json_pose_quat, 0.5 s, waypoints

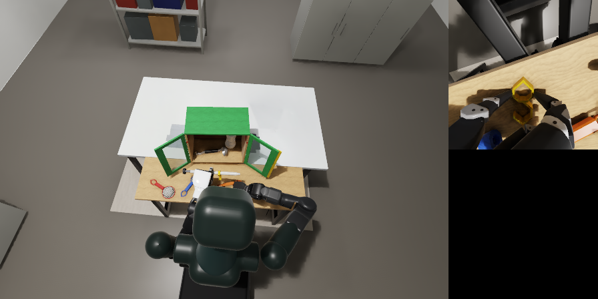R 314 -82 9, 1 0 -100, 31 95 1, 26, tips 21 70 204, 17 117 202, 3 69 135, -20 76 137, -43 84 138. L 395 60 171, 74 -39 -55, 61 5 79, 15, tips 7 93 183, 9 131 179, 20 97 133, 42 104 129, 65 111 125. Camera -82 -16 1277, 49 2 -87, 9 -100 2
{"right": {"position": [0.314, -0.082, 0.009], "rotation": [0.006, 0.159, 0.987, 0.003], "gripper": 0.026, "thumb": [0.021, 0.070, 0.204], "index": [0.017, 0.117, 0.202], "middle": [0.003, 0.069, 0.135], "ring": [-0.020, 0.076, 0.137], "little": [-0.043, 0.084, 0.138]}, "left": {"position": [0.395, 0.060, 0.171], "rotation": [0.440, 0.668, 0.574, 0.176], "gripper": 0.015, "thumb": [0.007, 0.093, 0.183], "index": [0.009, 0.131, 0.179], "middle": [0.020, 0.097, 0.133], "ring": [0.042, 0.104, 0.129], "little": [0.065, 0.111, 0.125]}}

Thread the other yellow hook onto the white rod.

{"right": {"position": [0.309, -0.084, 0.032], "rotation": [0.002, 0.158, 0.987, 0.002], "gripper": 0.000}, "left": {"rotation": [0.441, 0.668, 0.573, 0.176], "gripper": 0.000}}
